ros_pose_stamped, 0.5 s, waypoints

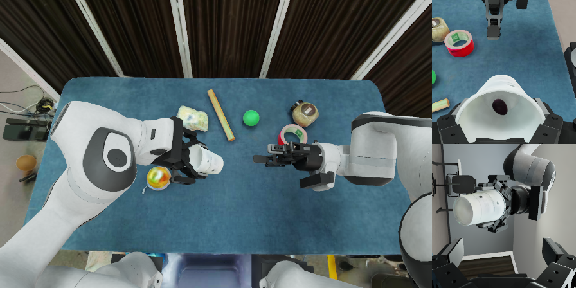R 343 -118 293, -6 97 24, -1 -24 97, 85. L 317 37 286, 3 -69 -72, -100 -6 1, 66. Camera 141 -8 871, 36 2 -93, 6 -100 0
right_pose: {position: {x: 0.3429, y: -0.1181, z: 0.2935}, orientation: {x: 0.027, y: -0.617, z: -0.786, w: 0.015}}
right_gripper: {position: 0.0848}
left_pose: {position: {x: 0.3167, y: 0.0365, z: 0.2858}, orientation: {x: 0.677, y: -0.635, z: 0.268, w: 0.259}}
left_gripper: {position: 0.0660}

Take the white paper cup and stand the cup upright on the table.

right_pose: {position: {x: 0.3427, y: -0.1839, z: 0.3157}, orientation: {x: 0.063, y: -0.788, z: -0.612, w: 0.025}}
right_gripper: {position: 0.0849}
left_pose: {position: {x: 0.3193, y: 0.0502, z: 0.2064}, orientation: {x: 0.719, y: -0.669, z: 0.136, w: 0.127}}
left_gripper: {position: 0.0656}
